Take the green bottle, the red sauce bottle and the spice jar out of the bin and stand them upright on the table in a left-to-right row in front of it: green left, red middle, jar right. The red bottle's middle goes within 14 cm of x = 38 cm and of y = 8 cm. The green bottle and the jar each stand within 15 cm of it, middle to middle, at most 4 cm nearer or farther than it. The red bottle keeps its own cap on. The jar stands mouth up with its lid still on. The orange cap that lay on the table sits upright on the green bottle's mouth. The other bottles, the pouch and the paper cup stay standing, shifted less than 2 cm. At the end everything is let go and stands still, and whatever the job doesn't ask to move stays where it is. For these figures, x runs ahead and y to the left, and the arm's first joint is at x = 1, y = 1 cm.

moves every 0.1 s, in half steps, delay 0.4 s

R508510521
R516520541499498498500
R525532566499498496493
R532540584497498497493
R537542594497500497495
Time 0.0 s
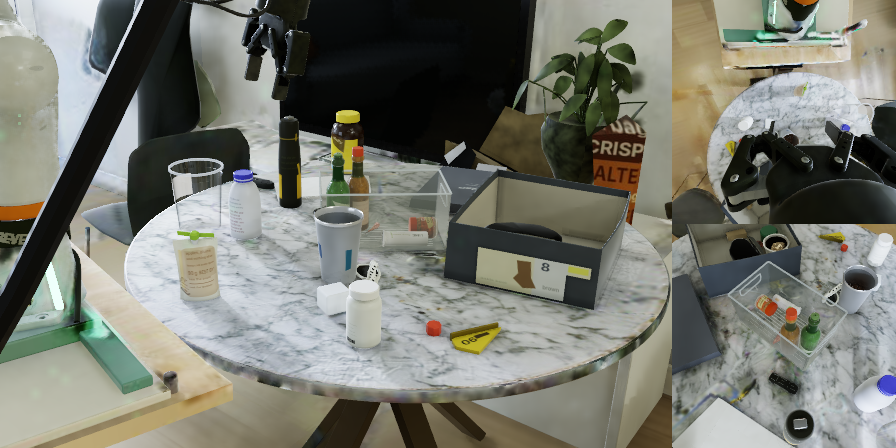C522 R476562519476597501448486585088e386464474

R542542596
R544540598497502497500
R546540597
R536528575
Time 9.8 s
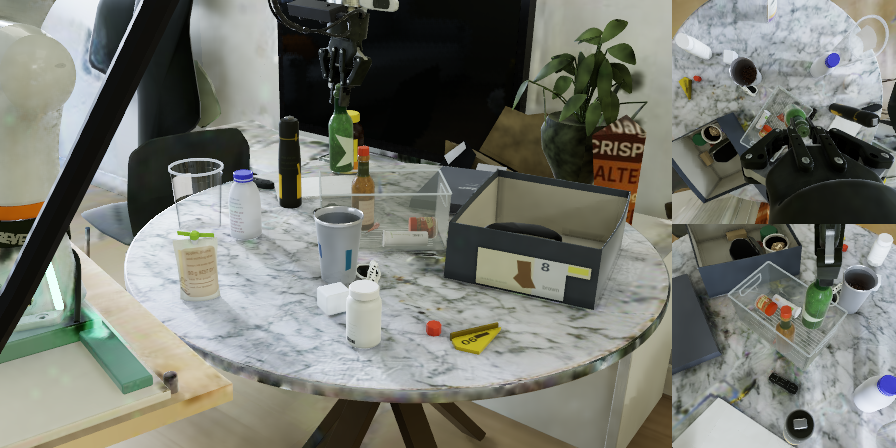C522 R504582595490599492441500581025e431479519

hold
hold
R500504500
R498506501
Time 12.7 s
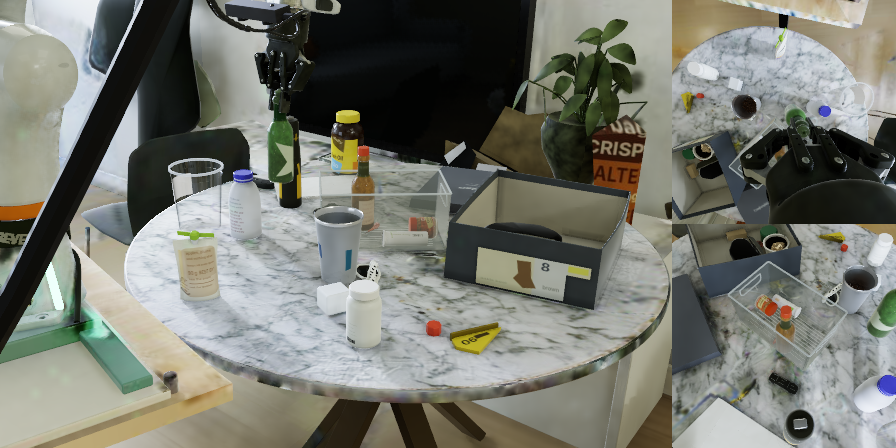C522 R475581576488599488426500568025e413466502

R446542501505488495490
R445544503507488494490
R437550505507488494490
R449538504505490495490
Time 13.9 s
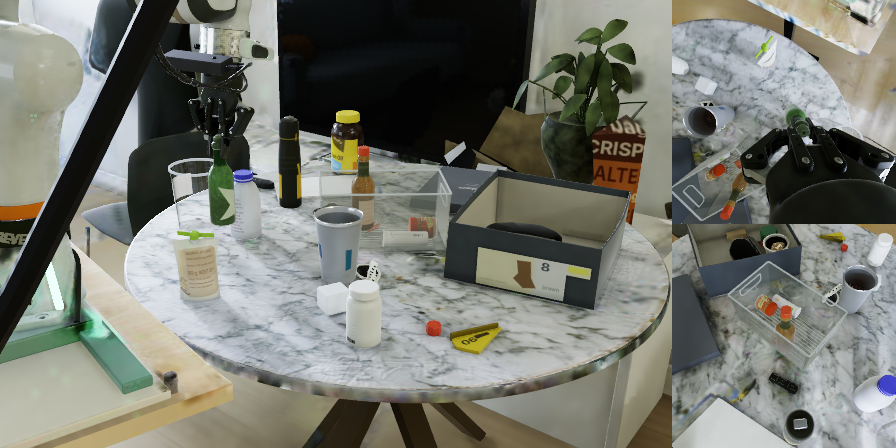C522 R448602573492599486413500550025e407465501

R492534515
R496528516
R498524515
R500524515
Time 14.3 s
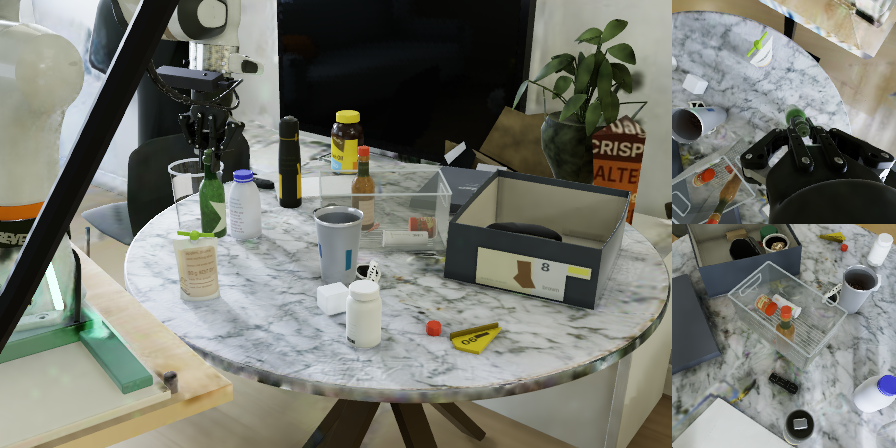C522 R444609573492599487412499547025e408466503

R498524515
R498526515
R498526515
R498522515
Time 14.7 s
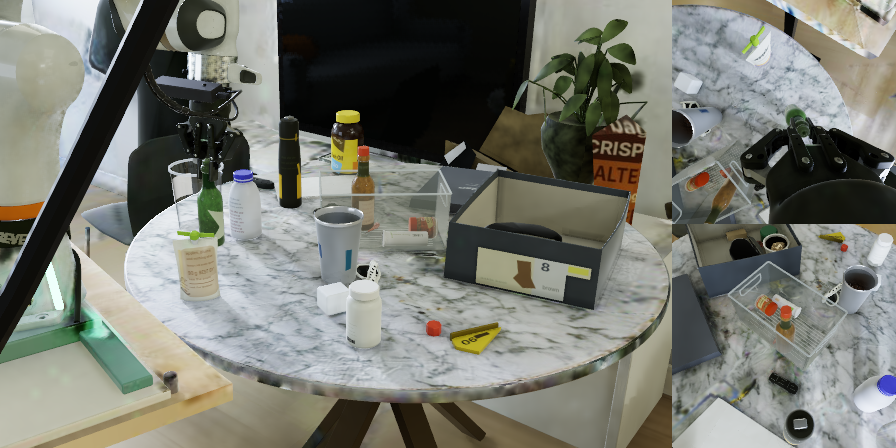C522 R443613573492599487411499546025e409467506

R500516515
R500510515
R500506515
R500504515503504495490
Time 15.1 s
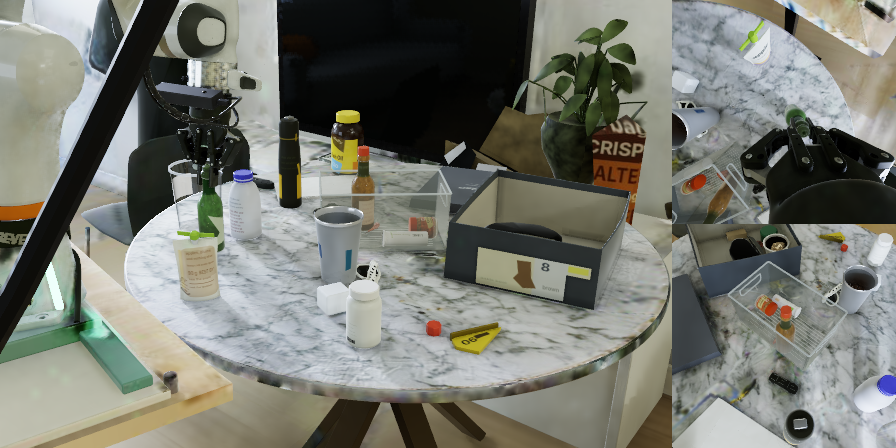C522 R443616573492599487411499546025e411467508

R500504515503504495490
R499504513
R499504511
R499504511
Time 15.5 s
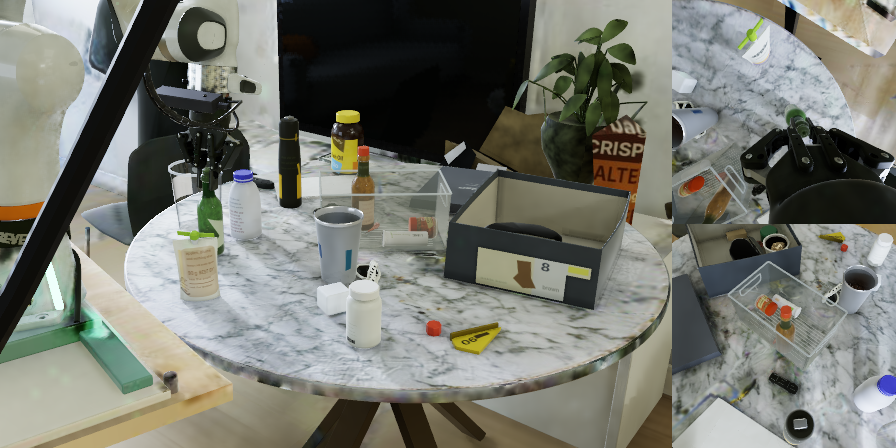C522 R443617573492599487411499546025e411468509

R499502511
R499502511
R500502508
R500502506
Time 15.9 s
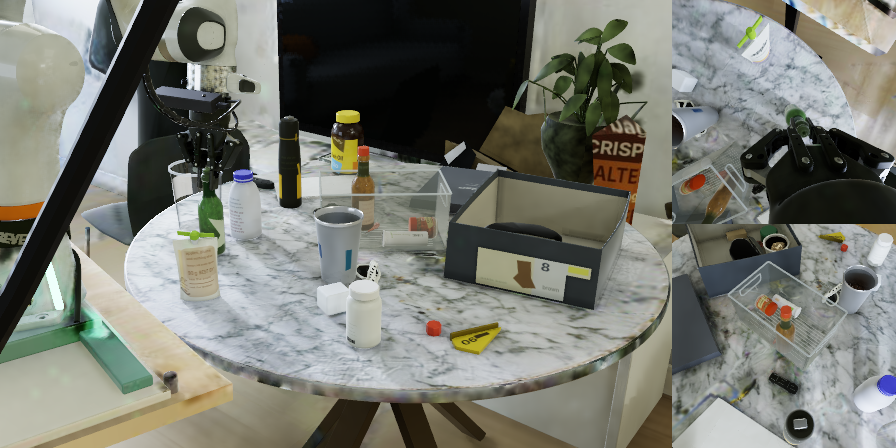C522 R443617573493599487411500546025e411468509

R500502506
R500502506
R500502506
R500502506
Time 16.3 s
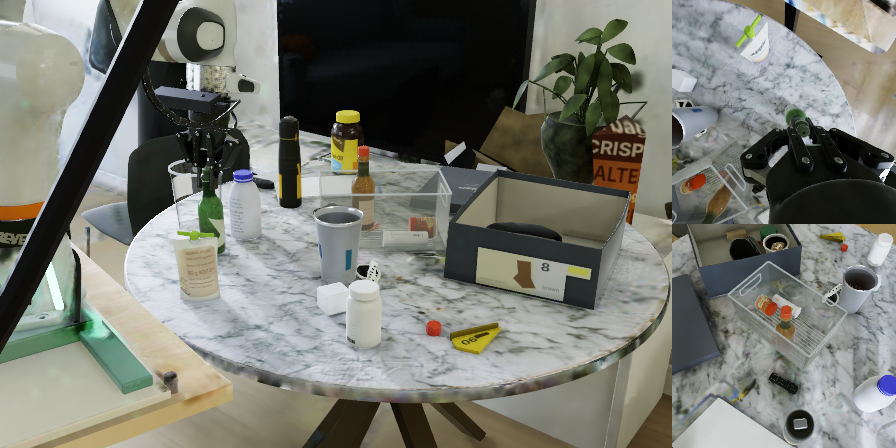C522 R443617574493599488411500546025e411468509

R501502504
hold
hold
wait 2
R501500502500500500528
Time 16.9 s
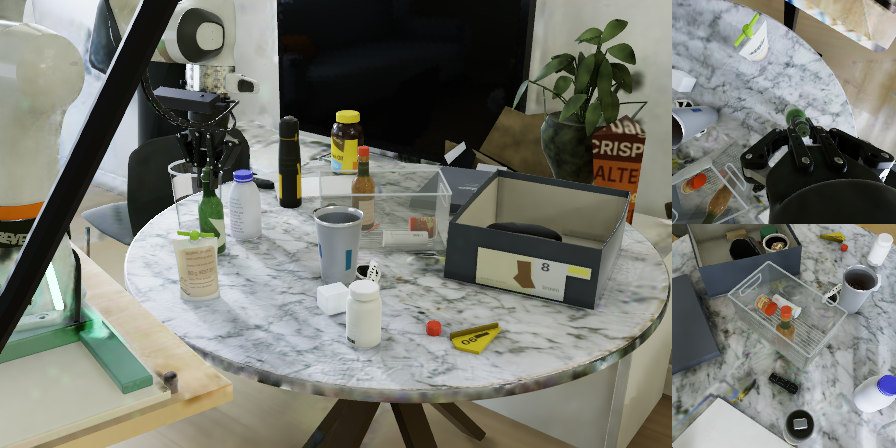C522 R443617574494599488412500547025e411468509

R501500502500500500528
R501500502500500500528
R500500500500500500518
R500500500500500500508
hold
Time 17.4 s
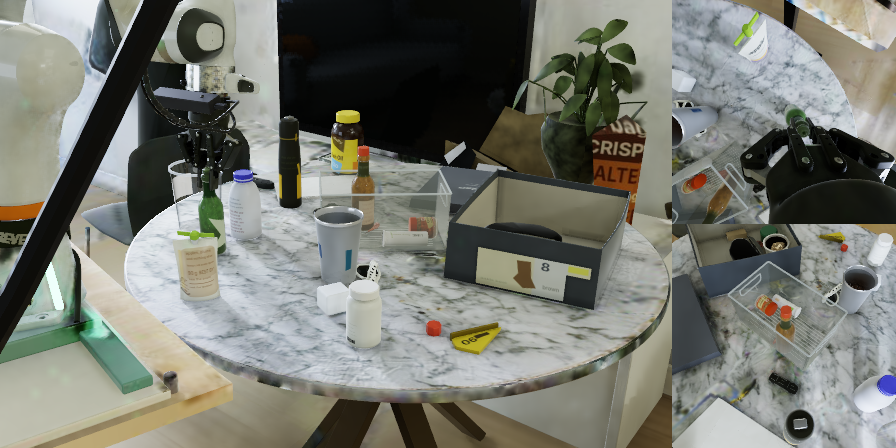C522 R443617574494599488412500547029e411468509

hold
hold
hold
hold
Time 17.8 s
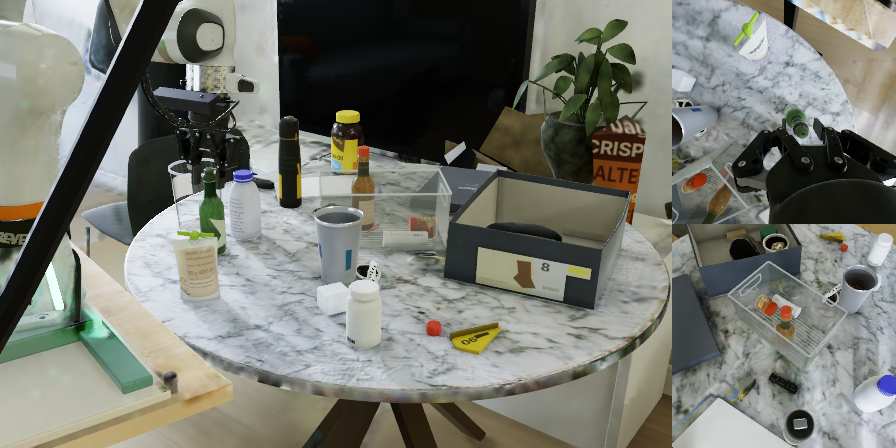C522 R443617575494599488412500547053e411468509

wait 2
R500474500
R500448500
R509406493
R515370486499498502500
R539386468499494502500
R560416454499490504500
R575454442497486505500
R560482448498488507500
R563494449495486505500
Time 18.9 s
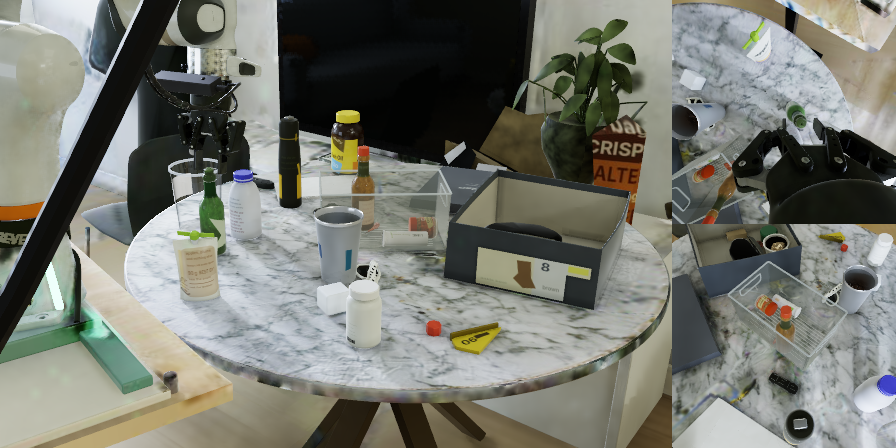C522 R445608575495599488412502547052e408466504

R566496448495484505500
R576496445495482505500
R564496455495484505500
R569498456495486505500
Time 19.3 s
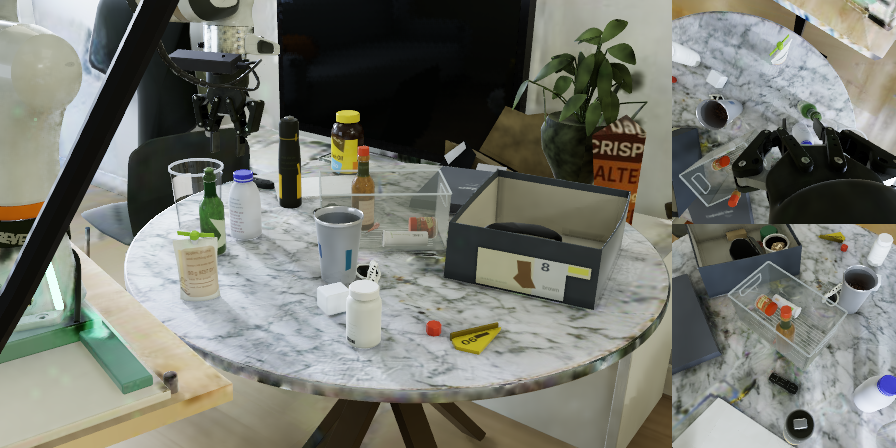C522 R455600569496599488410502545052e405464498

R571500457495484505500
R580500453496484507500
R568500460496486507500
R571500457496486507500
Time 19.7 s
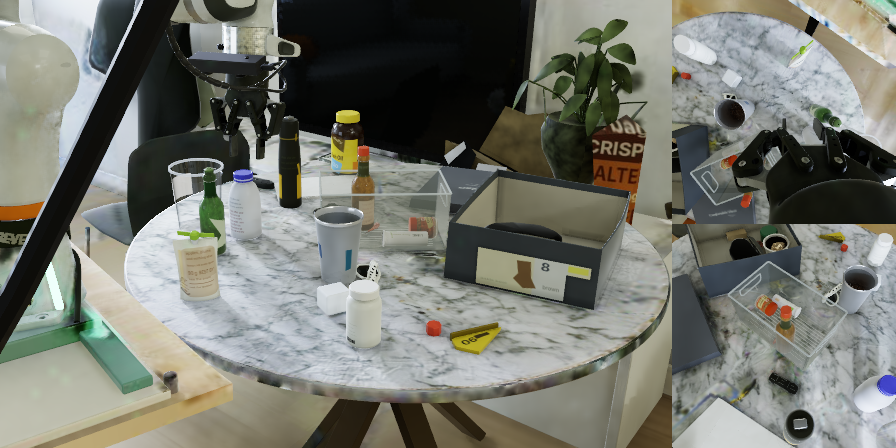C522 R464599562497599487408502540052e407464497

R575500456495486505500
R583500450495486505500
R567500458495488505500
R571502455496488507500
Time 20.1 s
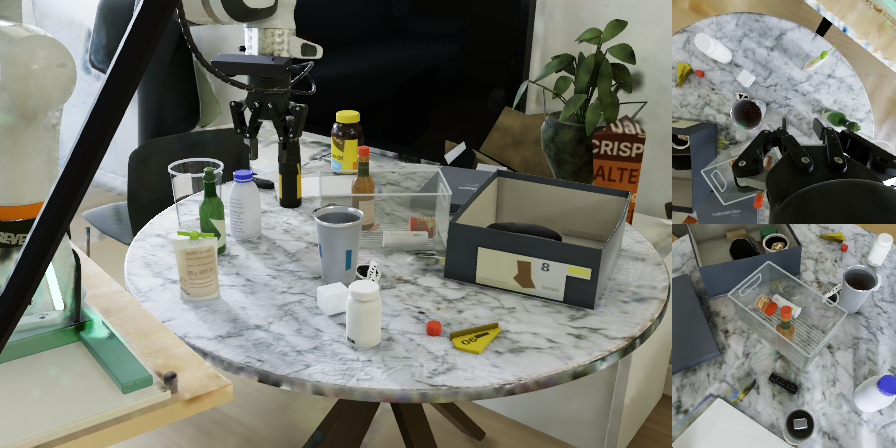C522 R474599557497599486406502535052e410465497

R572502455496486507500
R583502450495484505500
R569502458495486505500
R568510452495480505500
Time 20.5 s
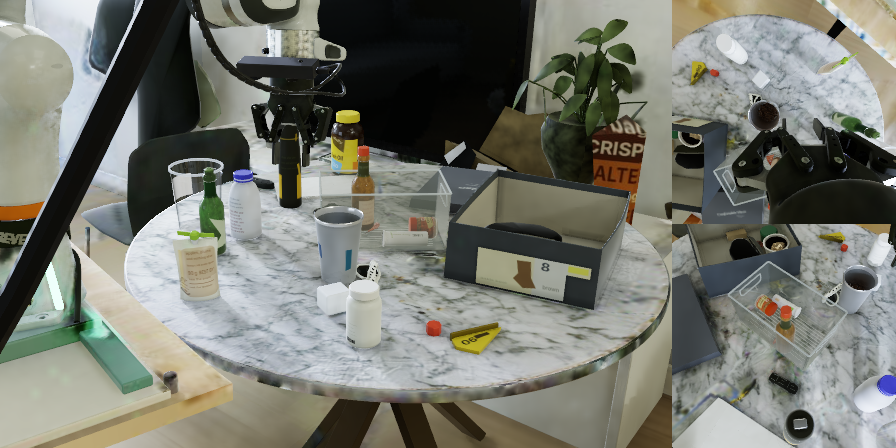C522 R485599551498599485405503532052e413465498

R566518448496476507500
R573524440493472506500
R575536435495474505500
R576546437497478505500
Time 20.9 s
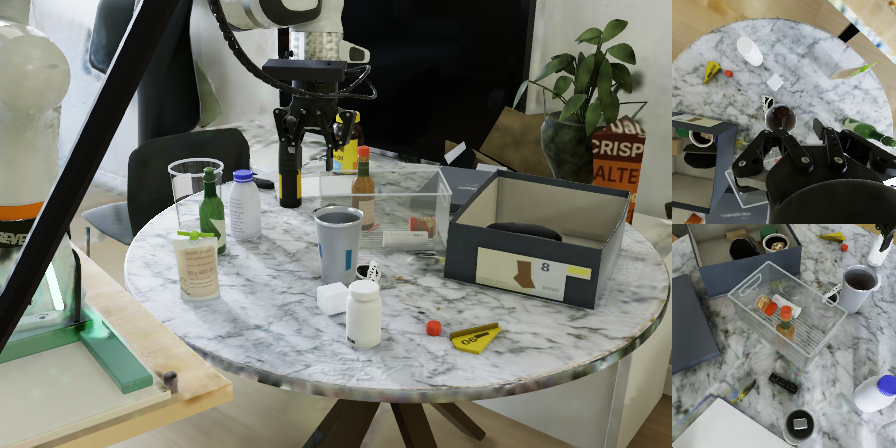C522 R495599544499599484404503527052e417466499

R574556438499480504500
R559546452499484502500
R559548452499486502500
R559550452499486502500
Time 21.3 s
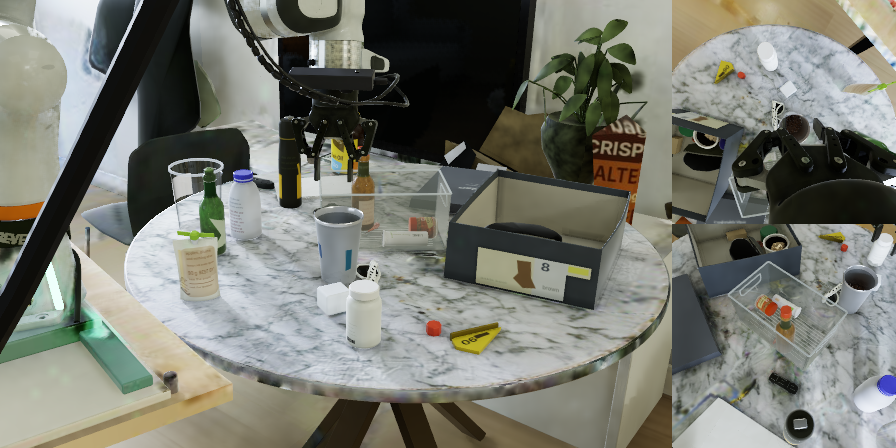C522 R504602536499598482402502517052e422468501

R565554444499486502500
R557544453501488502500
R558548448499486502500
R562550447499484502500
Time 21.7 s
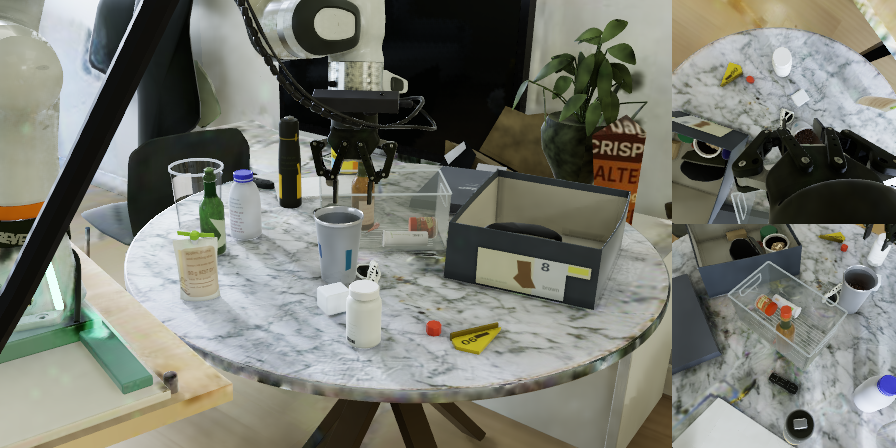C522 R511609529499598481401501512052e428471503

R567556442499482502500
R557546451500486500500
R558550448498486501500
R560552446498484501500
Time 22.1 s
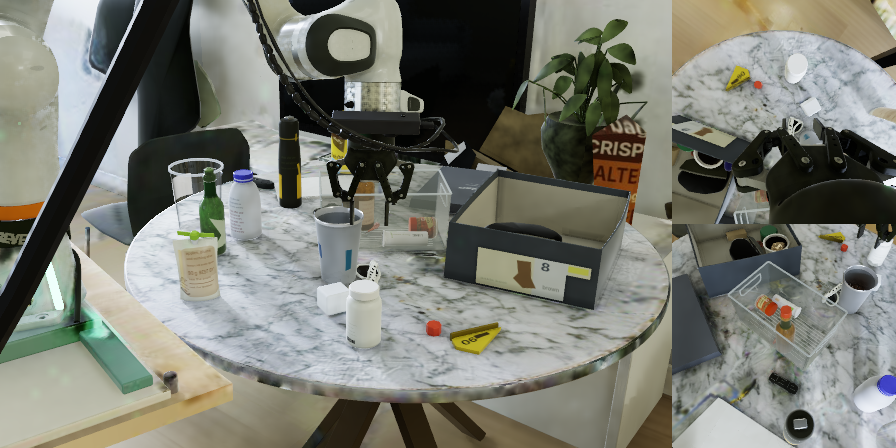C522 R518616522499598480400501508052e435475504

R567556442499482502500
R557546451499484502500
R558548448499486502500
R555546453500486500500
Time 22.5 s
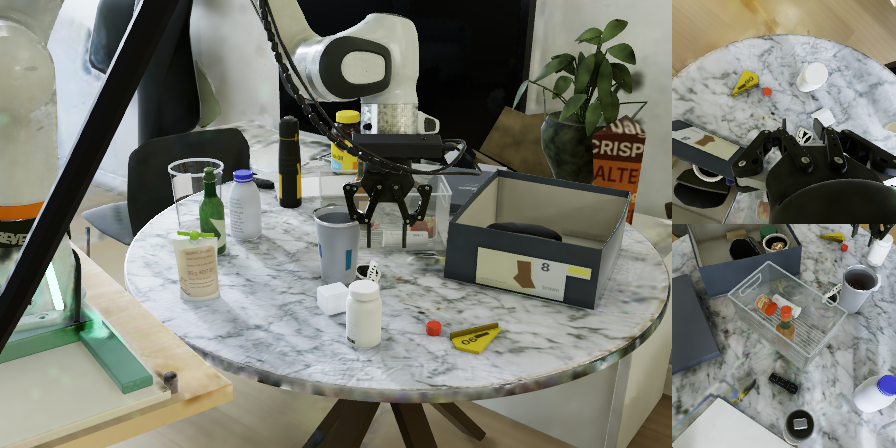C522 R525622515500598479400501503052e442479505

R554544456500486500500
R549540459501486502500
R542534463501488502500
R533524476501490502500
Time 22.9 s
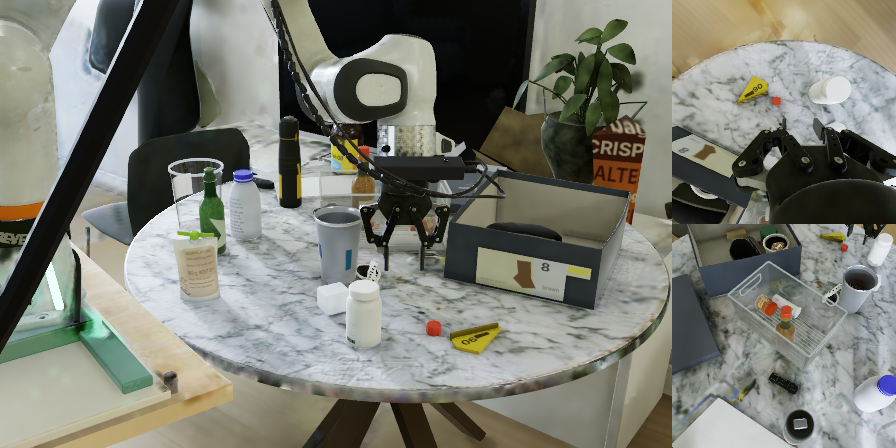C522 R531629507501598478400500498052e448484505

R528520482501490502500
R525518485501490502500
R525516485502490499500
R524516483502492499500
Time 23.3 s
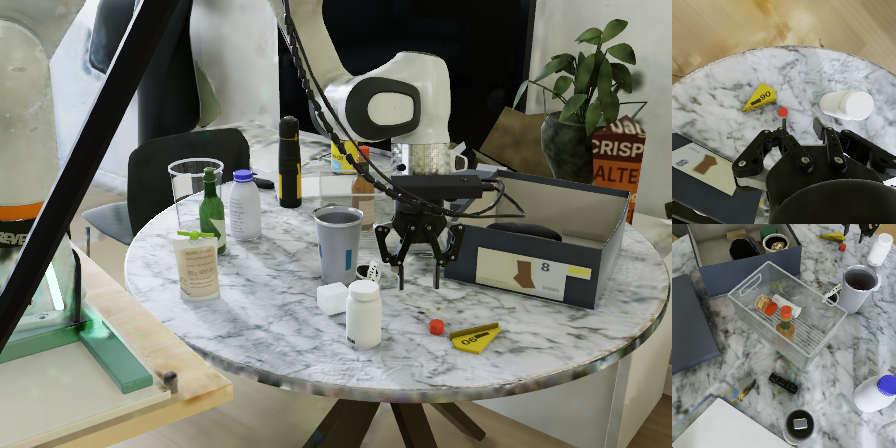C522 R536634502502598478400500494052e453489505

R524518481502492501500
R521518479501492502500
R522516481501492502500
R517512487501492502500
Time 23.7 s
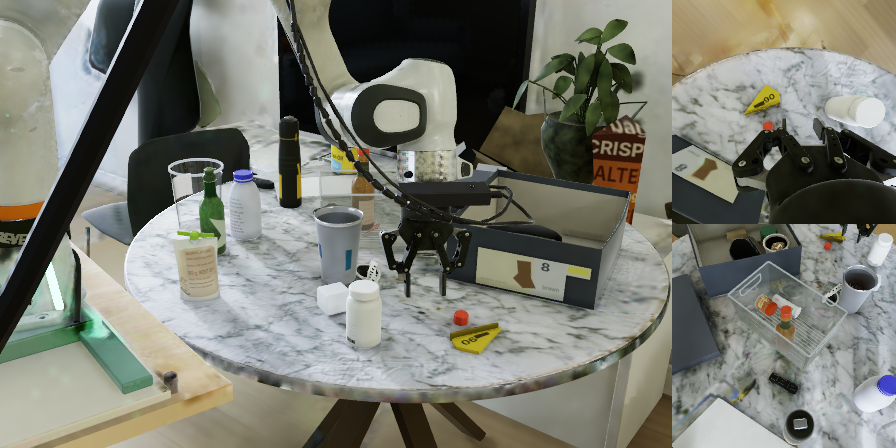C522 R539636500502597478400500492052e455491505

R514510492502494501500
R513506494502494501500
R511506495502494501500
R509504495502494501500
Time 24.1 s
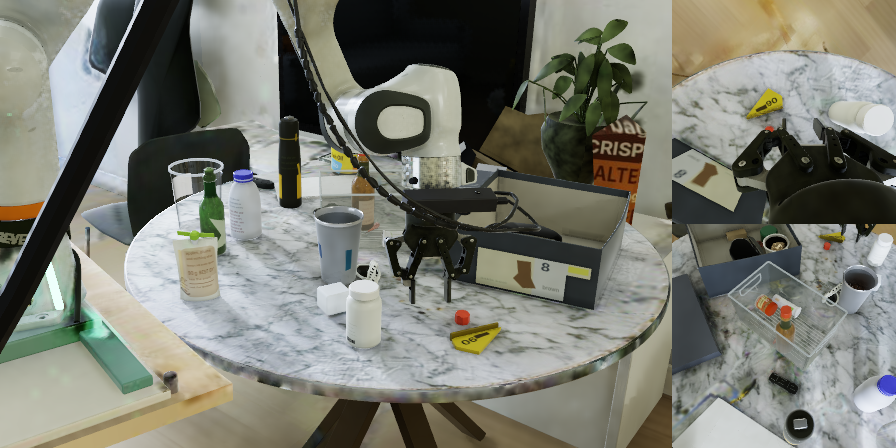C522 R540637498502597477400500491052e457492504

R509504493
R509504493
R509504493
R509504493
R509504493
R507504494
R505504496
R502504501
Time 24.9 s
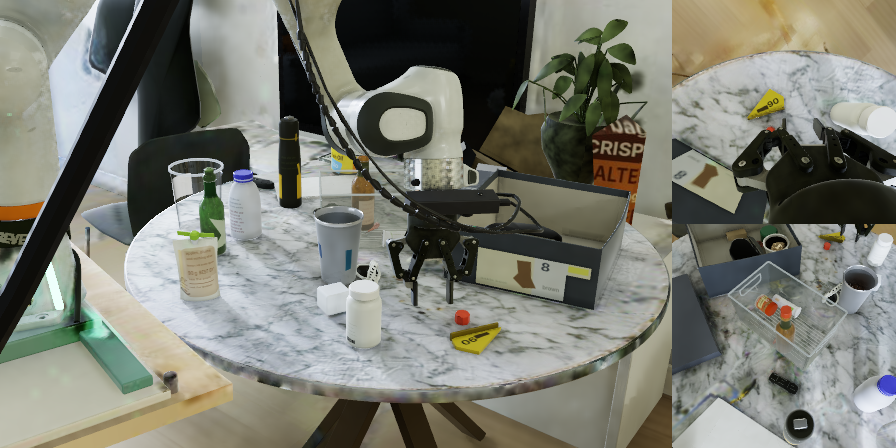C522 R541638498502597477400500490052e458493504

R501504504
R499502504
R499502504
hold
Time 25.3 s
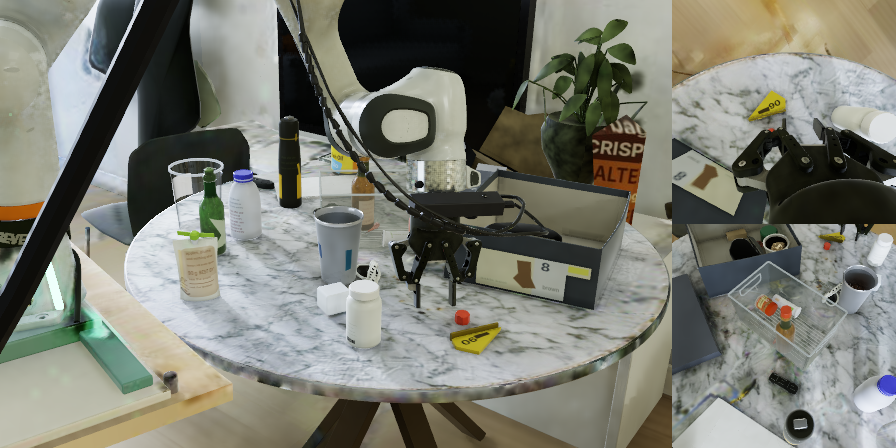C522 R542638497502597478401500488052e458493503

hold
R516504514
R530508525
R548518538
R556526543
R551530542
R543536534
R532536524499506504500
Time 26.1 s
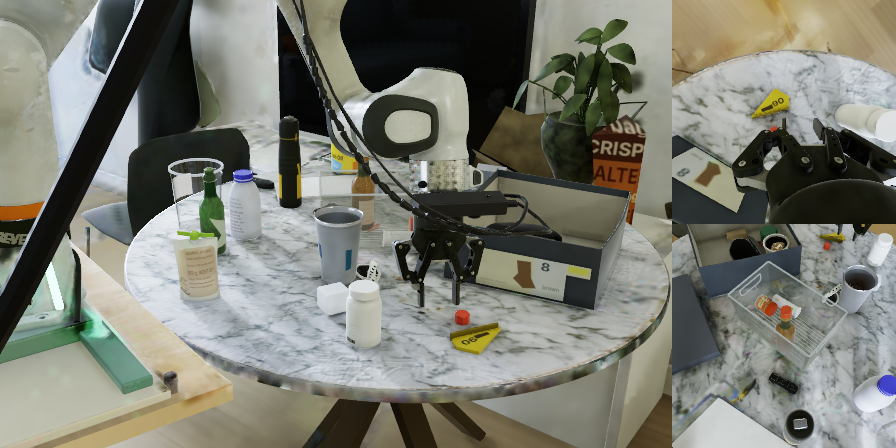C522 R545638499504598478401501487052e459495504

R524534518499506504500
R516528514499506502500
R510524512499506502494
R505520509499506502494
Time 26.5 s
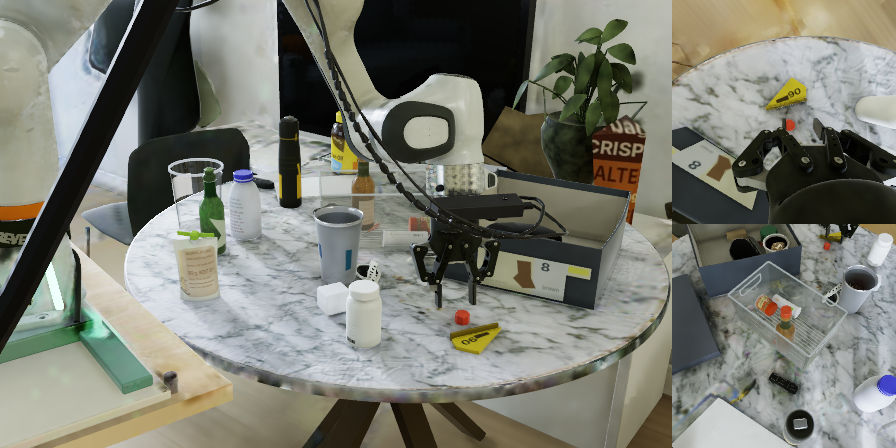C522 R552642504504598479401501486052e463501505

R500518508499506502500
R500518506499506502500
R498518507499508502500
R498512507499508502500
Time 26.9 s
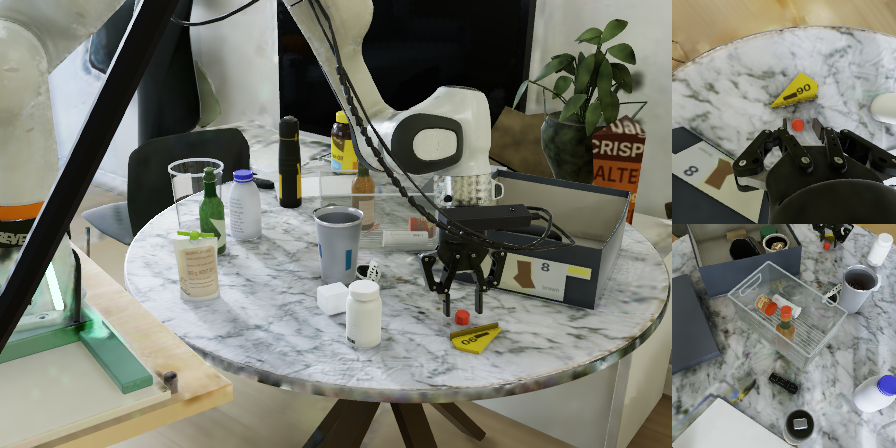C522 R555647506504598479401501485048e466506506

R498508507501508502500
R498502507501508502500
R498500507501508502500
R495500505501506502500
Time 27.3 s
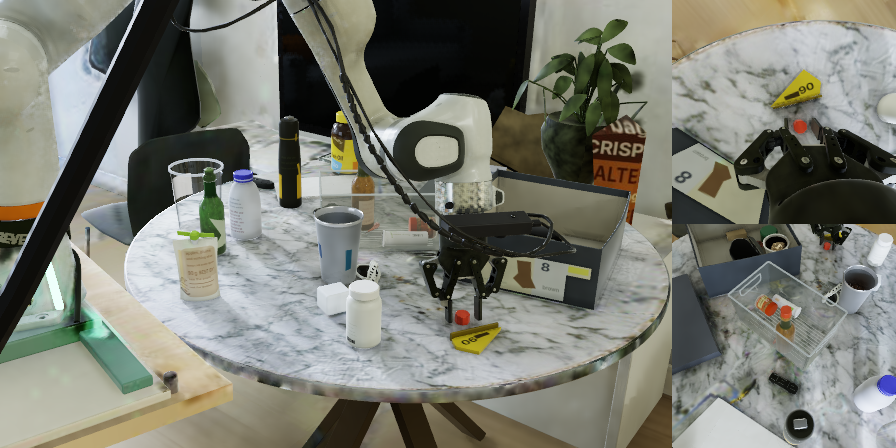C522 R555650506504598478401501485046e467508507

R495500505499506502500
R493500504499506502500
R495498504499506502500
R495498504499506502500
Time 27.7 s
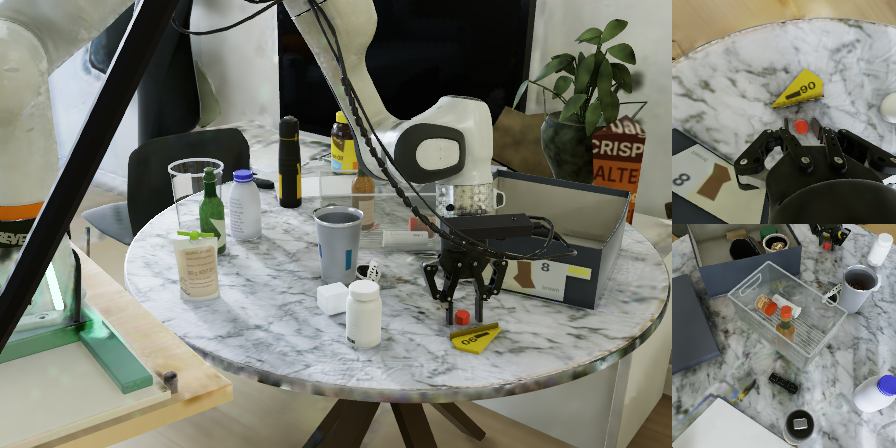C522 R556650506504598478401501485046e467509507

R495498504499506502500
R493498504499506502500
R493500504499506502500
R493500504499506502500
R495500504499506502460
R495498504499506502460
R495500504501506502460
R493502504501506502469
R492502502501506502477
R492502502501506502477
